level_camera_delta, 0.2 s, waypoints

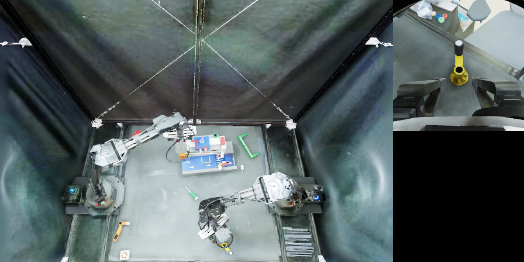R 150 1160 -2, 42 71 -57, -81 1 -59, 39. L -53 1026 451, -3 100 0, 99 3 12, 60. Camera 1219, 3 90 43, 100 -3 0

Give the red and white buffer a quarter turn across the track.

R500500500500500500501 L503498498499501498499
